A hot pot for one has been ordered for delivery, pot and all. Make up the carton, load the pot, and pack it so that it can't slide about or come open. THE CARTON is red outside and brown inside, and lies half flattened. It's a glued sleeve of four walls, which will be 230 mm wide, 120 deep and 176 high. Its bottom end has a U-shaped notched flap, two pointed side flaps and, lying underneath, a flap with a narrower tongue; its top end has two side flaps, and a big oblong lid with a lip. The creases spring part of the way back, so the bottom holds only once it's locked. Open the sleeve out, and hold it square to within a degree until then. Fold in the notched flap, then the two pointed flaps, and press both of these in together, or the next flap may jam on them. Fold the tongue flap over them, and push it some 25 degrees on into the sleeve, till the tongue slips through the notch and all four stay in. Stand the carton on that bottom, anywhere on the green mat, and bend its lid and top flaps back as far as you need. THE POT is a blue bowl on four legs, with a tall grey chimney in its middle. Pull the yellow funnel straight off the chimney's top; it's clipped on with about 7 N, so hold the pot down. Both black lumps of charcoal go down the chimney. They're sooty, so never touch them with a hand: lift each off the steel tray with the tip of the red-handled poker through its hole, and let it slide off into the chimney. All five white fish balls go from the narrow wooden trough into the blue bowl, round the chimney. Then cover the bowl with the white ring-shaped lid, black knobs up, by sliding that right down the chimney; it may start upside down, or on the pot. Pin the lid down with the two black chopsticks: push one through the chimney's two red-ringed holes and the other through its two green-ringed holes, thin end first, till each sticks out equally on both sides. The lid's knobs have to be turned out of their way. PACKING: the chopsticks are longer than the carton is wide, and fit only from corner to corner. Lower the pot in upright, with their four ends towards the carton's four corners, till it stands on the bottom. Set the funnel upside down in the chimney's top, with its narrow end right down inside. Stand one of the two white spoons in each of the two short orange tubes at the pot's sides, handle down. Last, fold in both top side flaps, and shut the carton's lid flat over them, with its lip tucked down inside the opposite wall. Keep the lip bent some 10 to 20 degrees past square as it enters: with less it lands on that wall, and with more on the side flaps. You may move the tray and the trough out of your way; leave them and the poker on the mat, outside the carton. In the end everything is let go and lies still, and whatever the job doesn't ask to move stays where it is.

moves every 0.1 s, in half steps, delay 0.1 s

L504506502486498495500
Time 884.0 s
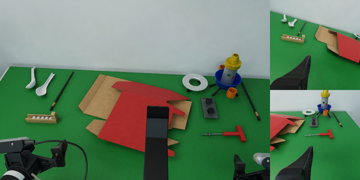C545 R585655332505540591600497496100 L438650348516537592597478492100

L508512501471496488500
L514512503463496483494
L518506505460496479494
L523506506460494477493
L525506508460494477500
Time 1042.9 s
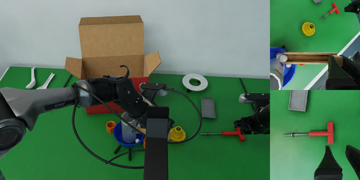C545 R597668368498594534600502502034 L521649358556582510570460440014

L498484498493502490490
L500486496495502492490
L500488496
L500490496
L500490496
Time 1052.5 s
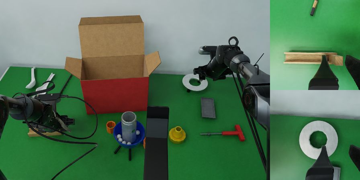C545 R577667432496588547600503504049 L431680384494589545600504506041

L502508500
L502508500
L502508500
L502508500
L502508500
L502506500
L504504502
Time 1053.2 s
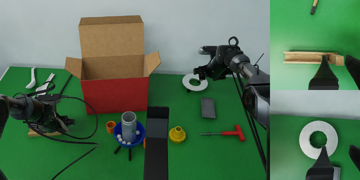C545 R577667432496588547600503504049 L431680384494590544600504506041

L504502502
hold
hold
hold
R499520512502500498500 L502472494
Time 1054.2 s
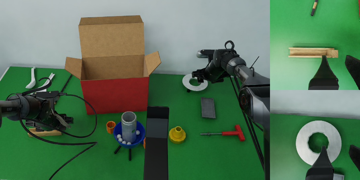C545 R576674435497589546600502504049 L431673381493590543600505505041

R499514514 L503454490
R499516514 L502470494
R499516514 L502482498
R499516516 L502488500
R501510512 L502488502
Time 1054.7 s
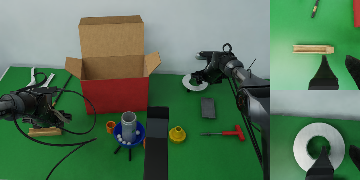C545 R576677437497588547600502504049 L431668380493590543600505505041

R501510510 L502488502
R501510510 L502488502
R499512512 L502488502
R501512514 L502488502
R501508510504500500474 L502490502
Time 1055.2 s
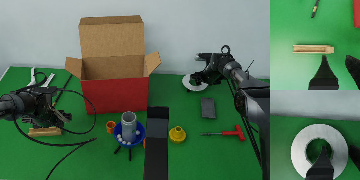C545 R576680439497588547600502504049 L431667380493590544600505505041

R500504506504500500474 L500496502
R500500504502500500486 L500498500
R502502500500500500491
R502502500500498500491
R502502500500498500492
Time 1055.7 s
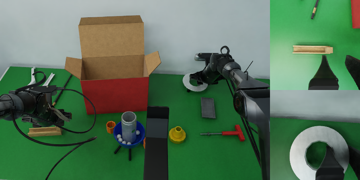C545 R576680440497588548600502503032 L431667380494590544600504505041

hold
hold
hold
hold
hold
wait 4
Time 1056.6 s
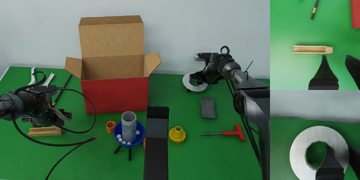C545 R576680440497587548600501504032 L431667380494590544600504505041

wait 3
R493474490498502504490 L512486499503494492500
R487446483499502508490 L526474498507486481500
R484428477497504510490 L534466496508482477500
R472412468499504518490 L540464497508482473500
R461406461502506524490 L540464497506482473500
R454412453500508530490 L540464497506482471500
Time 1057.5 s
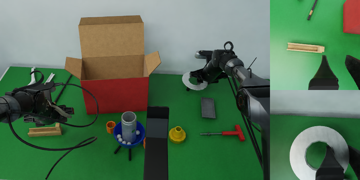C545 R574674435492589545600508503032 L436662379500588548599493514041

R465434466502506522490 L530476498505486480500
R461438463500506522490 L530474498505488480500
R457434457500506526490 L534472496504486478500
R448426448500508530490 L538466495504484472500
R459436463502506524490 L530474498502488478500
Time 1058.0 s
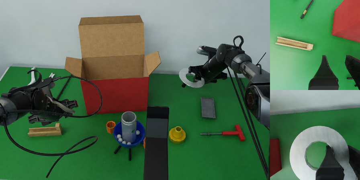C545 R566663425477588542596526497032 L443655378509585552594475524041

R457436463502504524490 L530472498502488478500
R455434457500506526490 L534470498502488476500
R448428448498506530490 L538464497502486472500
R459438461502504524490 L530474498500490478500
R457438461502504526490 L530474496500490478500
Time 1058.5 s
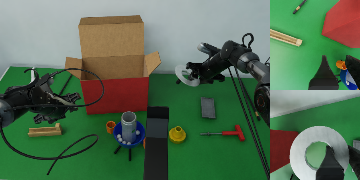C545 R558654416465584542591542492032 L449650378518582554586461531041

R455438455500504528490 L534470496498490474500
R448430446498504530490 L538464495500488470500
R459440461502504522490 L530472498498490478500
R457440459500502524490 L530472496498490478500
R454438453498504528490 L532470496498490474500
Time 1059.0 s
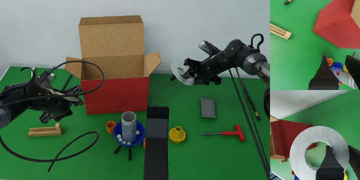C545 R551647408453578542583555489032 L454645377526579556577448537041

R446432444498504532490 L538464493498488470500
R457444457500502526490 L530472496498492478500
R457442457500502526490 L530472496496492476500
R454440451498502528490 L532468494494492474500
R446432440498500532490 L538462493494492468500
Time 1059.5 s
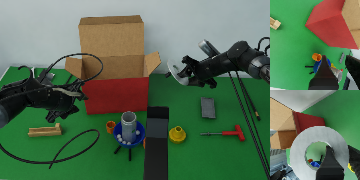C545 R543639399442570541572568485032 L460639376535575556565437543041

R457444455500500524490 L530472494496494476500
R457444455498500526490 L530472494494494476500
R454442449498498528490 L532468494494494474500
R448434440496498534490 L538462493492492471500
R441428434497496536490 L541458491492492469496
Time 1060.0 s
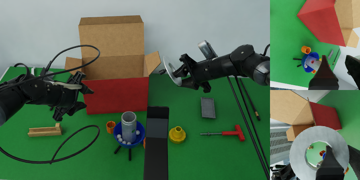C545 R535631390431560541558579482032 L466633375545570556550429549041

R441428432497496536490 L541458489490492467500
R441428432496494534490 L539460489490494467500
R443430432496494534490 L539458489488494467500
R443430432495492536490 L541458489488496467500
R443432430495492536490 L541458489488496467500
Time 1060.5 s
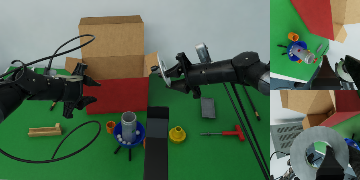C545 R524622379419545538540589479032 L474625373556562554531423556038

R460446451496494526490 L547452487483496463500
R478462470499494516490 L551446484481496459500
R491474483503496508490 L555440482477498456500
R495478486502496506490 L557440482475500454500
R495480488 L559440482473502454500
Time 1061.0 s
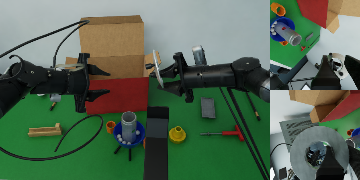C545 R520618374414538535531592477032 L484613370570551550508425565038

R495478488 L559442482471502454500
R495478488 L541466489478502470500
R495480488 L537472491478504474500
R495480488 L535474491478504476500
R495480488 L537472491478504476500
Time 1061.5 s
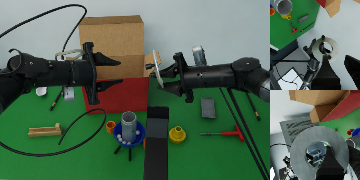C545 R520618374414537535531592477032 L492603368581539543492434575038

R495480488 L528482494483504483500
R495480488 L524486496485504487500
R497482490 L522490496485504487500
R497486492 L522490496485504487500
R500492496 L522492496487504489500
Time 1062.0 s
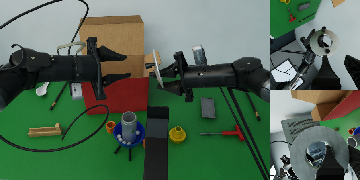C545 R519616373413536534530593479032 L496599366586533539486442580038

R500494500 L522492496487504489500
R500496500 L520492497487504491500
R500496500 L520492497487504491500
R500496500 L516496497489504493500
R500496500 L514500499492504495500
